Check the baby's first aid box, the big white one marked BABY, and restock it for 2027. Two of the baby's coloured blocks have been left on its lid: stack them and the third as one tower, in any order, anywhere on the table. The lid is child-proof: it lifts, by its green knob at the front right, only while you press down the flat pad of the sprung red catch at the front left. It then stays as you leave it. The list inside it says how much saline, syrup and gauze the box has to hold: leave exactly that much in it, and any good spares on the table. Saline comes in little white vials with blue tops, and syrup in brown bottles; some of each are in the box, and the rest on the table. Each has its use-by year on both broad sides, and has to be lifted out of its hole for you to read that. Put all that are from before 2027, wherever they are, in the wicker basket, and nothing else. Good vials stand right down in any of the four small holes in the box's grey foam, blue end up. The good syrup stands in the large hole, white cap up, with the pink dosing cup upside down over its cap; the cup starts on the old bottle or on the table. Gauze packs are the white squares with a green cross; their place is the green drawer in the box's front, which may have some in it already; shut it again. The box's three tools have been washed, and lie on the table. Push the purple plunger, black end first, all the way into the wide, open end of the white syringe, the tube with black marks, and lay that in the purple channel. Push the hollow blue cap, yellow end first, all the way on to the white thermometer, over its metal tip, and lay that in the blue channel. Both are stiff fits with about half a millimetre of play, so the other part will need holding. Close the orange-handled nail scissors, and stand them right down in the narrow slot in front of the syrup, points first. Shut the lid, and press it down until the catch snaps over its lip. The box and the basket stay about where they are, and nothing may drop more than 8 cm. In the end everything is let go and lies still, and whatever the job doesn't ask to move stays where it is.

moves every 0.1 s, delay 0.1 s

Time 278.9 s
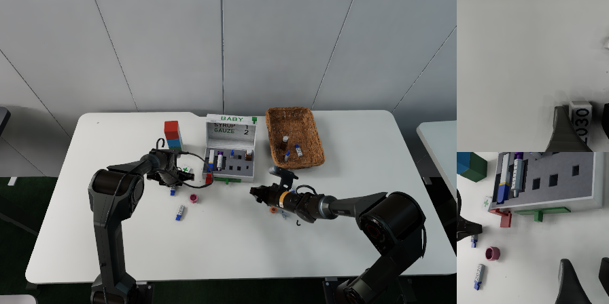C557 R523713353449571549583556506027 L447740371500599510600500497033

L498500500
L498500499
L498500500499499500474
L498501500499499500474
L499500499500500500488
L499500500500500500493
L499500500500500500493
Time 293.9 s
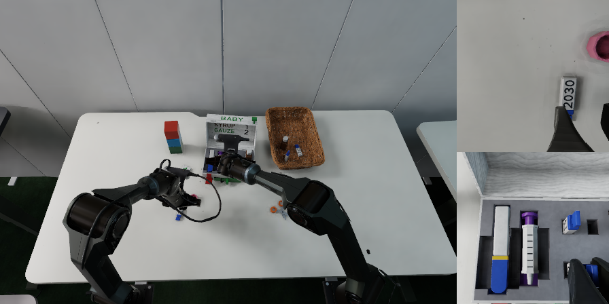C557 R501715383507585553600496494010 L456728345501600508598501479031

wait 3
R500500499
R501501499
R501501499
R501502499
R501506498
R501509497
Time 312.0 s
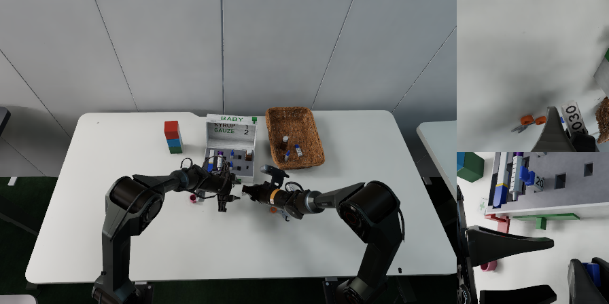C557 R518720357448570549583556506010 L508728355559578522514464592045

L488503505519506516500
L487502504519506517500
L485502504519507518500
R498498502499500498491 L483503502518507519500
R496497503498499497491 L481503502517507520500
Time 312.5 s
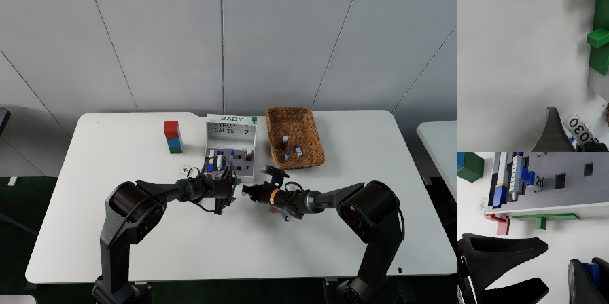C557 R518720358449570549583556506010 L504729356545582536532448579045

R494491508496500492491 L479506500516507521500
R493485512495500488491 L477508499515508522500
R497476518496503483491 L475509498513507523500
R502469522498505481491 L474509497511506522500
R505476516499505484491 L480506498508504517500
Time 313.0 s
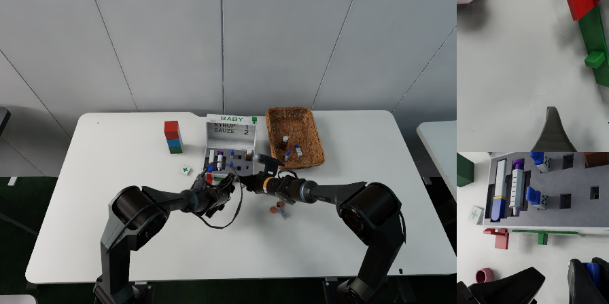C557 R515714366462580546591541502010 L496732355528584547555446564045

R504480518500506483491 L478506498508504517500
R502483522501505481491 L476507497508505520500
R495491527502505477491 L472507495509507523500
R491501528502504475491 L470506494509507525500
R490510522502504477491 L469505494508507525500
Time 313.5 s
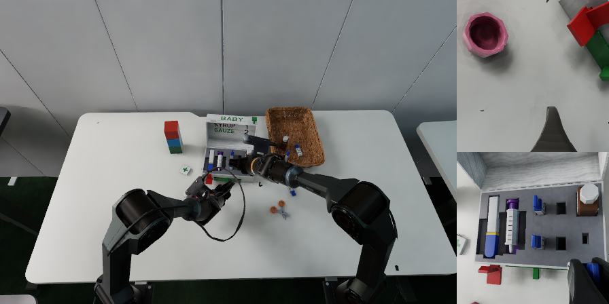C557 R513708378487585550599517497011 L488733353512583554573456552045

R491513517502504479491 L469504494508507525500
R494513510502503484491 L469502494507507526500
R495511505502503489491 L469501494507507526500
R498506501501502494491 L477500496505505519500
R500503499501502496491 L478499496505504517500
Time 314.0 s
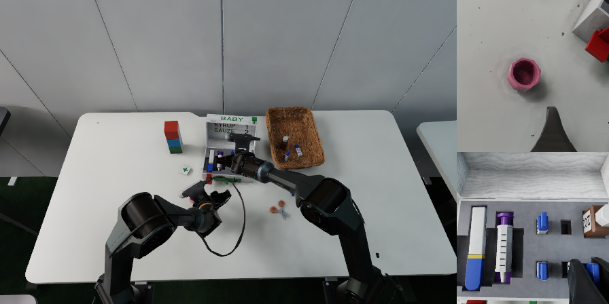C557 R508714383505585552600497495011 L479732351494579561588475541045

R501500498 L479498497505504517500
R501500498 L479498497504504517500
R500500498 L483499498503503513500
R500499498 L485499498503502511500
R500498498 L485498498503502511500
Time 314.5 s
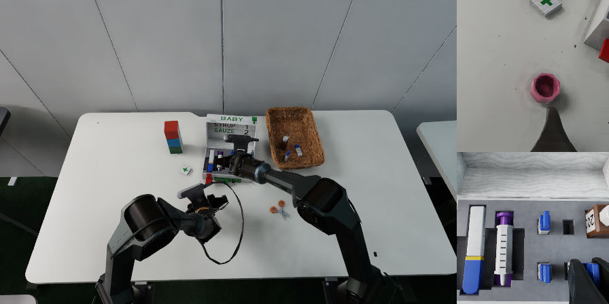C557 R508715383506585552600496495011 L474730350486575564593487535045

R500498498 L485498498503502512500
R501498498 L485498498503502512500
R500498498 L485498498503502511500
L486498498503502511500
L489498499502501508500
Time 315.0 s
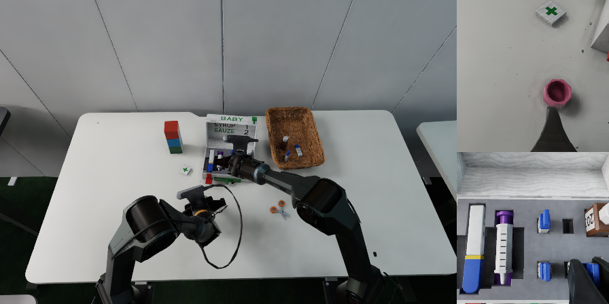C557 R508715382507585553600495494011 L471729349481572567595496531045

L491499500502500506500
L492500500502500505500
L493500500502500504500
L493500500501500504500
L493500500501500504500
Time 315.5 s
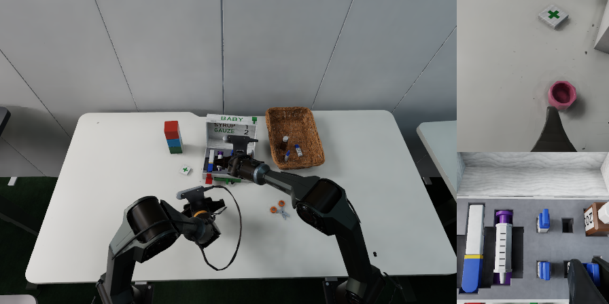C557 R508715382508585553600495494011 L470728349479571567595499531045

L495500500501500503500
L496500500
hold
hold
hold
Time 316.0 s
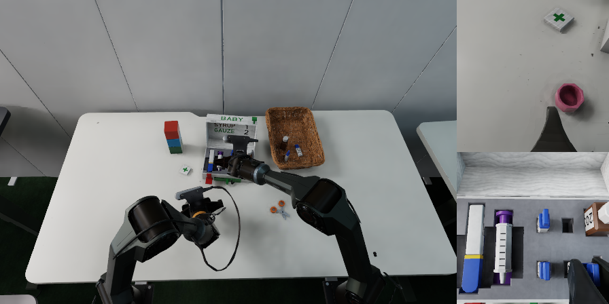C557 R508715382508585553600495494011 L468728349477570568595501531045

hold
R500500500501500501491
R501501499
R501502499502500500491
R501503498
R500507497
R500511496
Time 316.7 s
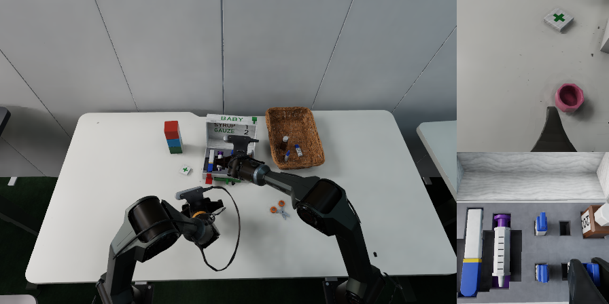C557 R508714383509583555600495492011 L468728349477570568595501531045

R501514495
R501516494
R500515494
R500515497
R501516499
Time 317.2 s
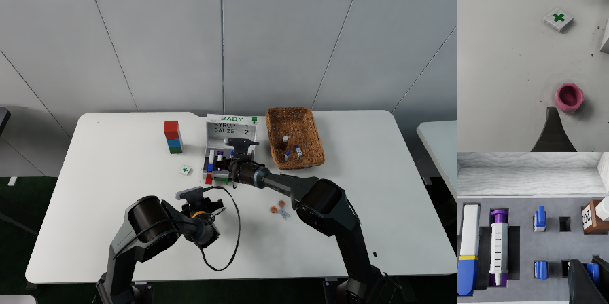C557 R509717382508583556600495492011 L468728349477570568595501531045

R502516500
R502516501
R503516503
R503513502
R502510501
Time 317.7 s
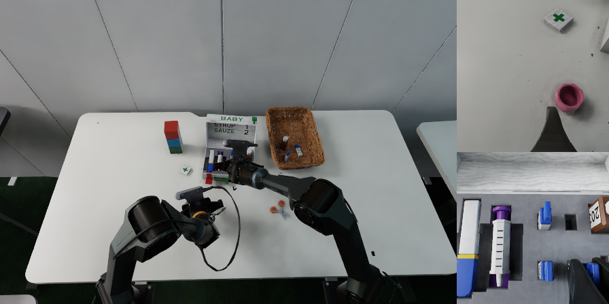C557 R508720382508583555600495494011 L468728349477570568595501531045

R502508501
R502507501
R502507501
R502507501
R502506501
R501504500
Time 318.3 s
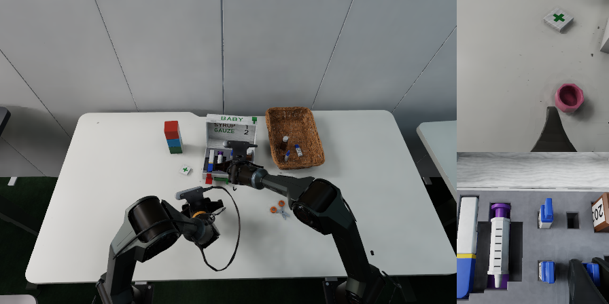C557 R508721382508583555600495494011 L468728349477570568595501531045

R501502500
hold
hold
R501500500499500500514
R501500500499500500512
R501500500500500500508
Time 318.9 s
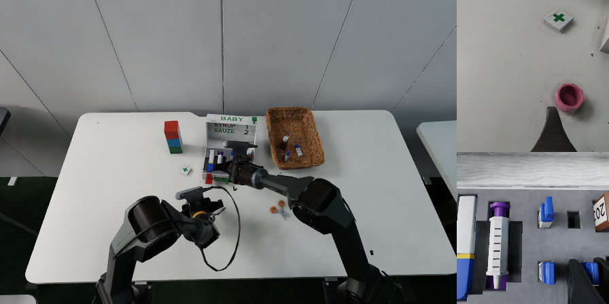C557 R509722382508584554600495493021 L468728349477570568595501531045

hold
R498499499
hold
hold
hold
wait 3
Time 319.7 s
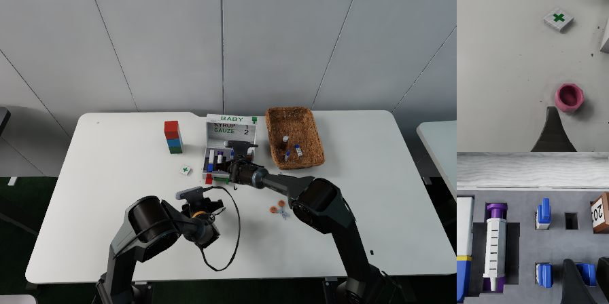C557 R509722383508583555600495493021 L468728349477570568595501531045

L499504503
L498507506
L497512510501499500500
L497514512
L498513512
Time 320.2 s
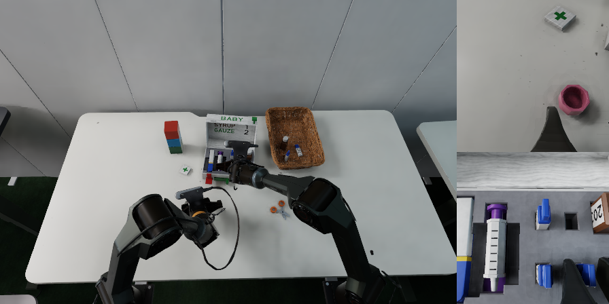C557 R509722383508583555600495493021 L467732351476570568595504530045

L500508510
L502506509
L502506509
L501506509
L501506508
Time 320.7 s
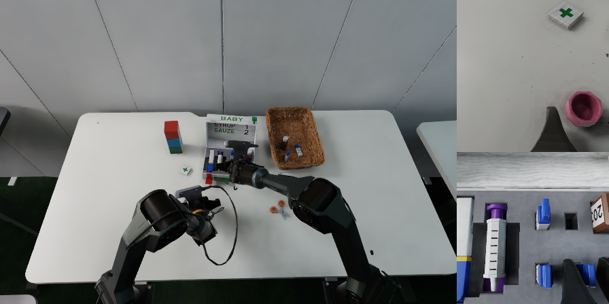C557 R509722383508583555600495493021 L466735354476569568595504530045

L502505507
L502505507
L502505507
L502503505
L503502504
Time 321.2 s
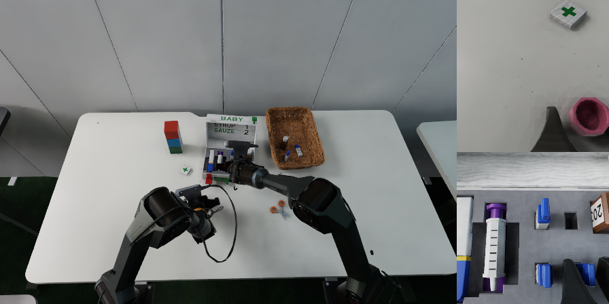C557 R509722383508584554600495493021 L465737356476569568595504530045

L503501503
L503501502
L503500502
L503500502
L502500502500499499471
L501501501500499499471
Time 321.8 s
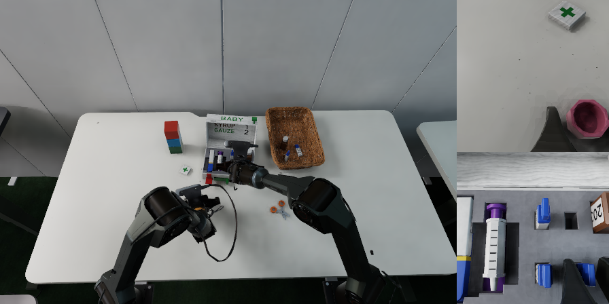C557 R509722383508584554600495493021 L466737356477569568595502530033

L500501500499499500485
L499501499499499500491
L500501499499500500490
L499501499500500500490
hold
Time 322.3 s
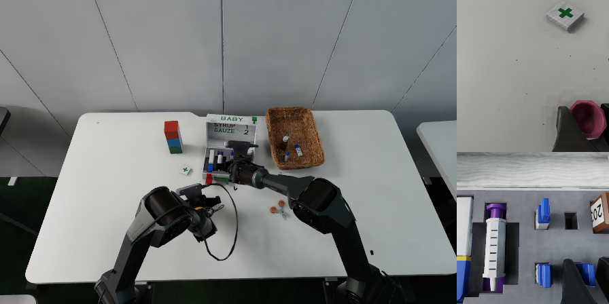C557 R509722383508584554600495493021 L466737357477569568595501531027

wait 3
L499497499
L500493499
L500485500499499499490
L501478501499499497490
L504473504500497492490
L506473505500496487490
L508475507500494482490
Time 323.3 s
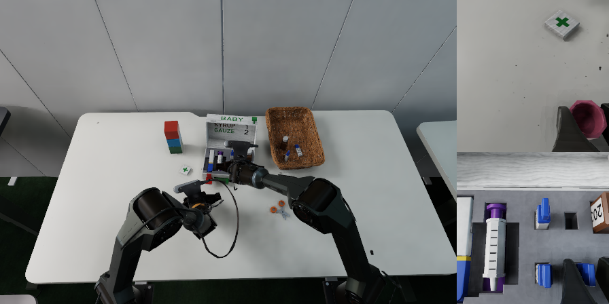C557 R509722383508584554600495493021 L467731357480572566594494534027

L510477509500493479490
L512478510500492477490
L513478510500492476490
L513482509499491476490
L512487508498491476490
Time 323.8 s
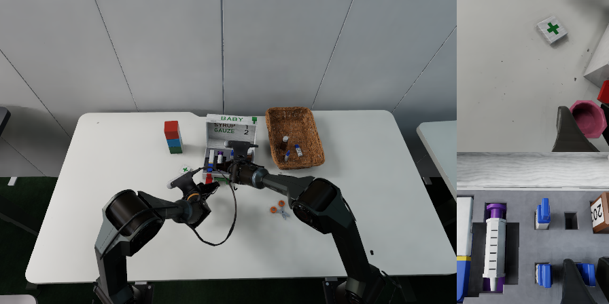C557 R509722383508584554600495493021 L470725359495578563584469545027

L511494505495491477490
L510499503494491478490
L510501502493491478490
L509501502492490478490
R500496499 L509500501491490479490
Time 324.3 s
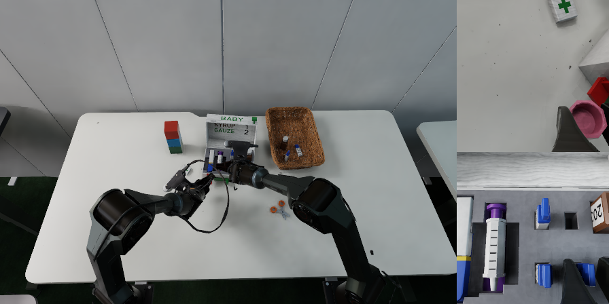C557 R509722383508584554600495493021 L473729358510584553563453562027

R499492498 L509499501491491479490
R498486492499499501500 L510498500491491480490
R497482487497498503500 L509497499490489479490
R497484478494495506500 L509496499490490480490
R498487472491493509500 L508495498489490481490
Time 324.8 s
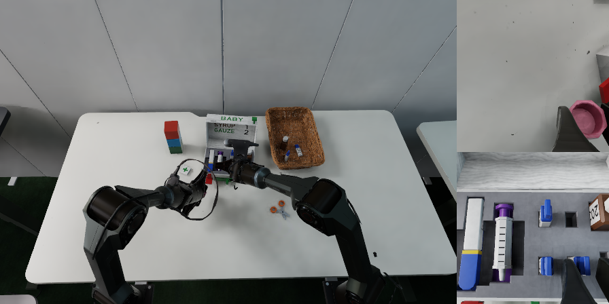C557 R508716379504585553600498495021 L475732356525587542540451578027

R496493466490491513500 L508494497489489481490
R493495464490490518500 L508493497488489481490
R490497471494493521500 L508491496488490482490
R489498479497495523500 L507491496487490482490
R483500491500498524523 L506490495487490483490
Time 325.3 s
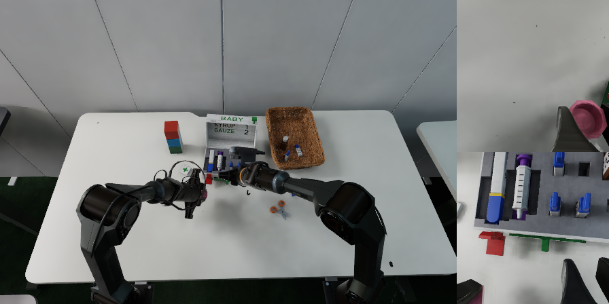C557 R507714365479588542598521505021 L478732352541586531512461591027

R479502499502500525523 L506489495487490483490
R476504503502502526511 L505488494486490483490
R474505503500503527500 L505487494486491483490
R475507499498502526500 L504486493486491483490
R476508495495501526500 L504485492485491484490
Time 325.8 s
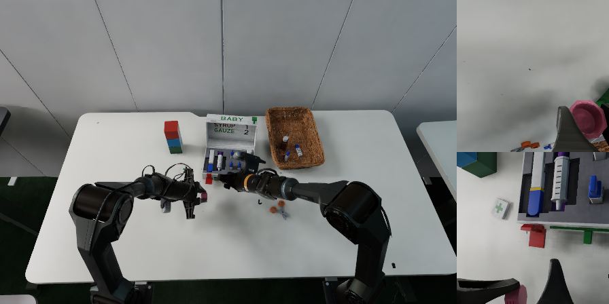C557 R498715363451576543585553504044 L480728348555580521491481598027

R478506491494499525500 L503485492484491484490
R480503488493499525500 L503485492484491484490
R482501485491498524500 L503488493484492484490
R484499484490498524500 L503491493484492484490
R487498483490498522500 L503495497487492483490
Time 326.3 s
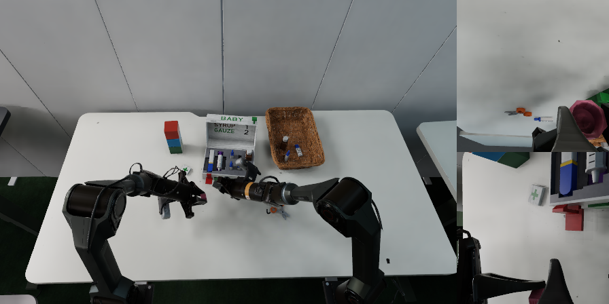C557 R491717358427559535563578498044 L480724344569571512475508597027

R490497484491498519500 L503497501490493484490
R493497487492498516500 L503498503493494486490
R496498493495499510500 L503497502496497491490
R498498495495499508500 L502496503498497492490
R499499495495499507500 L502496504498497492490
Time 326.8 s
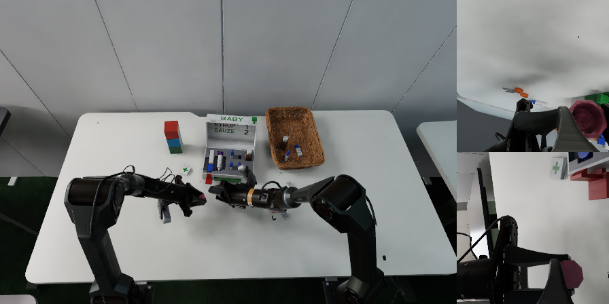C557 R489715353416547527547588491044 L481724344578561511469524592027

R499499494495499508500 L502497505499496492490
R499500493495499508500 L501498505499496492490
R499500496496500506500 L502497503499498494490
R500500497496500505500 L502497502499498494490
R500500497496500505500 L502497502499498494490
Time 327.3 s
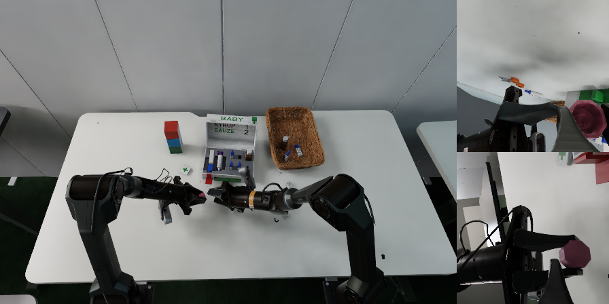C557 R488714350412542523540591486044 L481724346582555514465529589027

R501500499497500504500 L502496502500498495490
R501501501499500503500 L502496501501499496490
R501502502 L502496500
R501502502 L502497499
R501502502 L502497499
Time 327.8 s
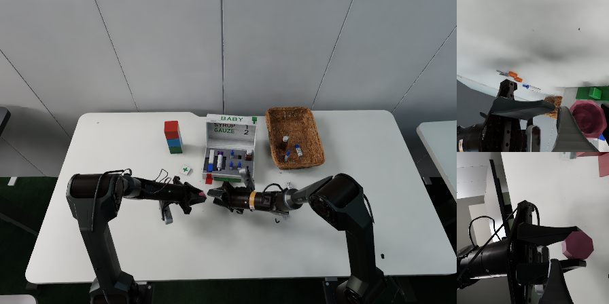C557 R488714349411540522537592485044 L481724347584552515465530589027

R502502502 L502497499
R502501502 L501498499
R501501502
hold
hold
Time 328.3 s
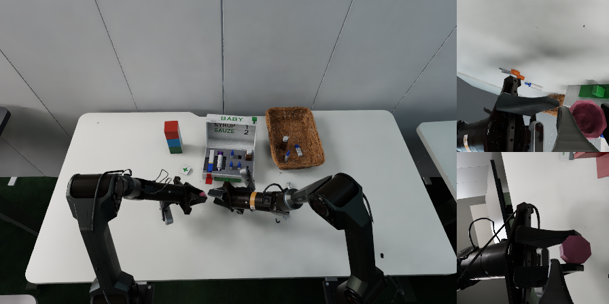C557 R488715349411539522536592485044 L481723346584551515465531589027

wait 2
R496501500
R492502500
R487504502500500499500
R484503504
R484503504
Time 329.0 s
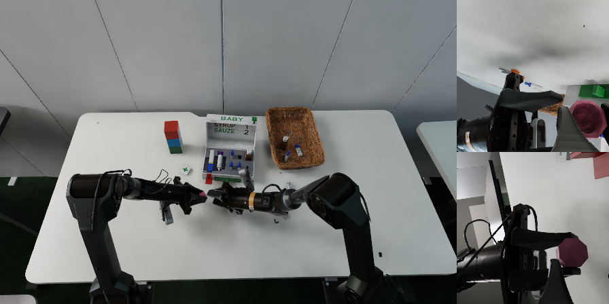C557 R486716350411539522537592485044 L481723347584551515465531589027

R489502503
R490502503
R490502503
R489503503
R489503503
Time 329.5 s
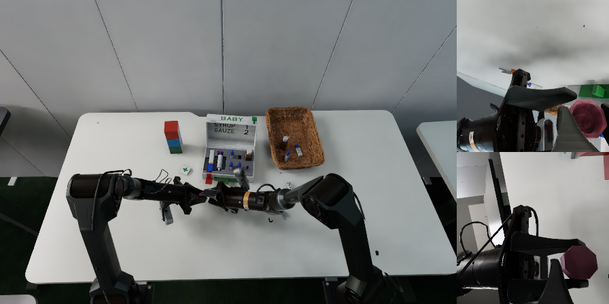C557 R483718351411539522537592486044 L481723347584551515465531589027

R490502503
R491501502
R493500502
R495500501
R496500501
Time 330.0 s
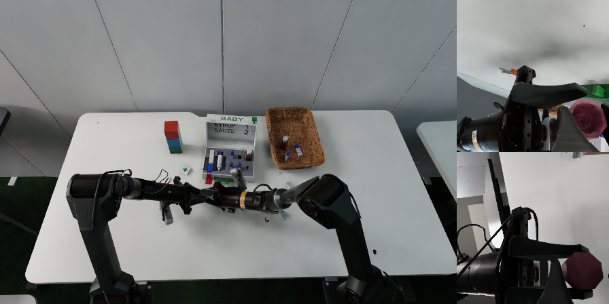C557 R481718351411540522537592486044 L481723347584551515465531589027

R496500501
R496499501
R496499501
R497499500500501499474
R498499500500501499474
R499499500500500500487
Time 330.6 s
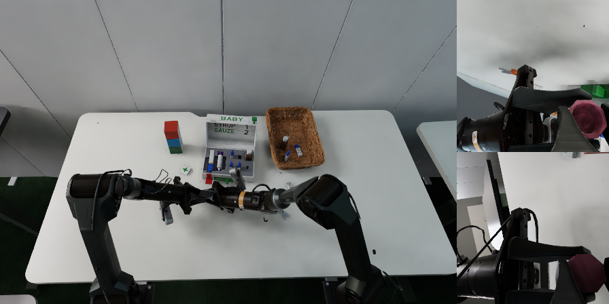C557 R480718351411540522537592485028 L481723346584551515465531589027

R501500500500500499491
R501500500500500499491
R501500500500500500491
R500500500
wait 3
L500500501500500500514
L500500501500500500513
L500500501500500500509
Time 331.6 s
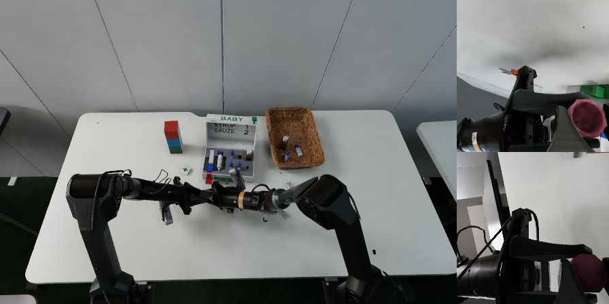C557 R480719351412541523538591485028 L481723346584551515465531589039

hold
hold
R499498500
hold
hold
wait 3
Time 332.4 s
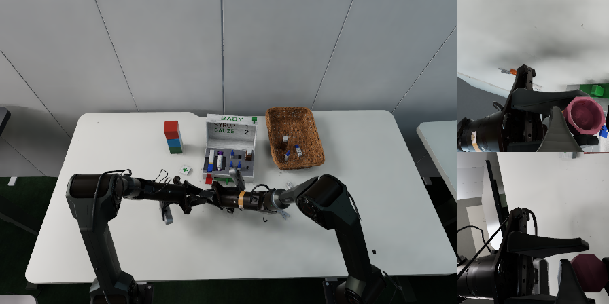C557 R480719351411540523538591485027 L481723347584551515465530589040

hold
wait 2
R501501501501500498490 L496498499
R501501502501500496490 L493495499
R504502504504499491490 L488491498502502501500
R506501506506498486490 L485488497504503501500
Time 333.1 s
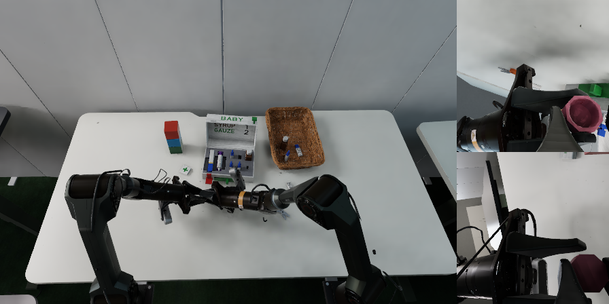C557 R480719352412543523540590485027 L479722347584551516465531589040

R509499510509497482490 L486488498508507502500
R512499513511497479490 L490489498511509503500
R517497517512499477490 L498493500515513504500
R520495520513500477490 L504495502519515505500
R523491522514502477490 L508497504521516505484
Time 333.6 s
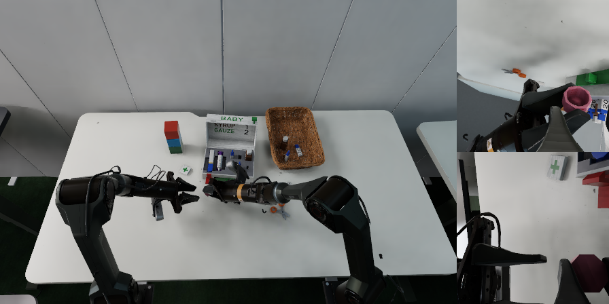C557 R484718357426561528563578499027 L475719348584552514474517595040

R525489524514502478490 L509497504521516505484
R528485526515504478490 L509498505521516505492
R530481528515505478490 L509499505521516505500
R522486519511504485490 L506500503515512504500
R522486521510504486490 L506501502515511504500
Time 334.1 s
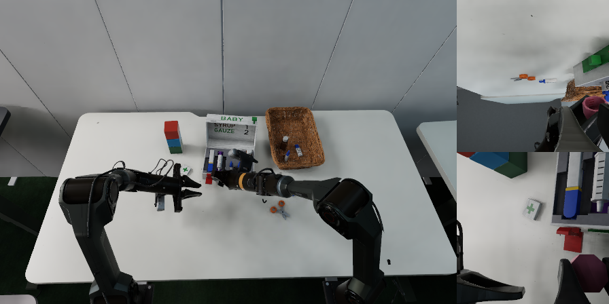C557 R493712367445572543582557508027 L478718350585552511493489599025

R523485525511505484490 L507502503516512505500
R521487522510505486490 L506502502514510504500
R523488526509506485490 L506502504514510505500
R525490531509507484490 L506503504516511505500
R522493527507507486490 L505503504514510505500
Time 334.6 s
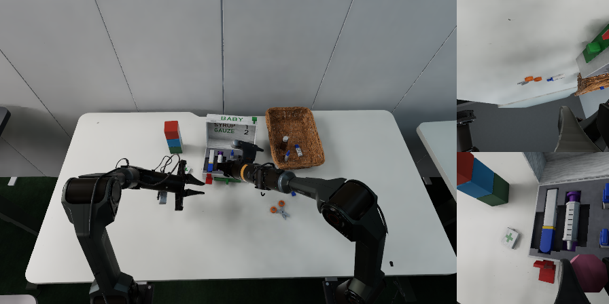C557 R499707376461574555591541510027 L480717352585553510506472596025

R525498528506508484490 L506502504515511505500
R530503531505509480490 L507502505517513505500
R525504524504508483490 L506503503514510504500
R529503523502509482490 L506503503515511504500
R533503524501510480490 L507504504517512505500
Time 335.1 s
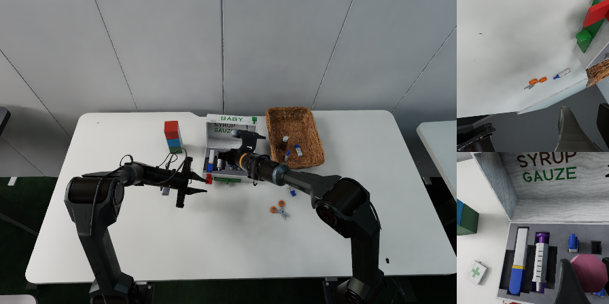C557 R506706386481575564598522504027 L482717354584553508520455587025

R535504523500510479490 L509502506520514505500
R537506520499510479490 L510502506521515506500
R531510513498508483490 L510502505521515506500
R525512509498506487490 L510502505521515505500
R517511504498505492490 L510502505522516505500
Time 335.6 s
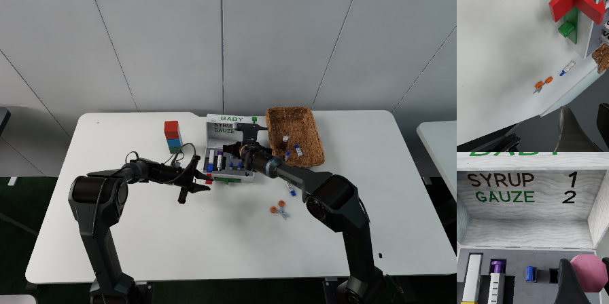C557 R515708394504576565600499496027 L486716357583555506537436567025

R513509502499503495490 L510502505522516505500
R509505501500502497490 L511501505522516505500
R509503501500502498490 L511502505522515505500
R508503500499502498490 L511501505522515505500
R509504499499503498490 L511501505522515505500
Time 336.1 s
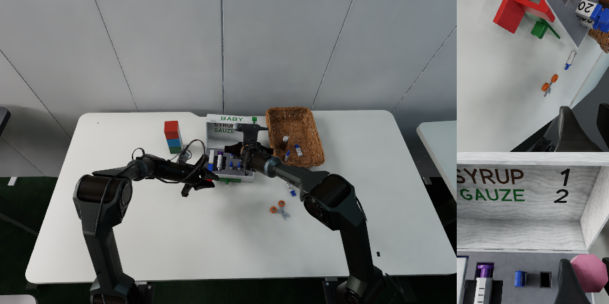C557 R516709395505576565600497495027 L490715359583556505551422537025

R509504499499503497490 L511501505521514505500
R508504499499503498490 L509502505519513504500
R506503499 L508502504516511504500
R505503500 L507502504515510504500
R504502500 L508502503515510504500
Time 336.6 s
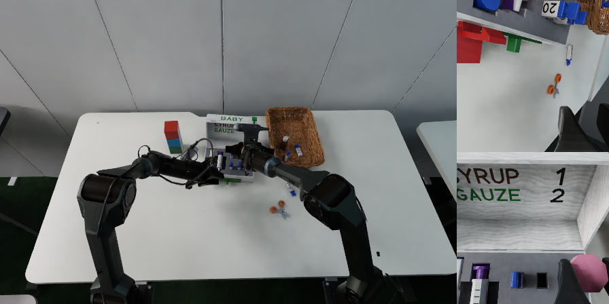C557 R517710395507576564600496494027 L494713362582557504557418510025

R502501500 L506503503511508503500
L504503502509506503500
L503504502507505503500
L502504501506504503500
L501504502504502502500
